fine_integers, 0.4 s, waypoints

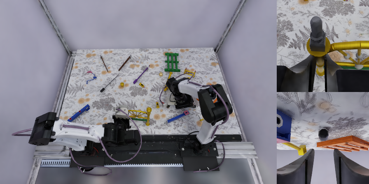R 265 -303 43, 2 -45 -89, 100 2 1, 31. L 160 98 142, 96 -8 -27, -9 -100 0, 12. Camera -180 10 949, 51 2 -86, 0 -100 -2
26510,-30291,4333,19392,19764,-4463,3062,16029,9841,14208,24594,-1048,18655,1199

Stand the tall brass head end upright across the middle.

26512,-30290,4334,19399,19758,-4470,3136,16028,9942,12562,24718,-889,18732,0
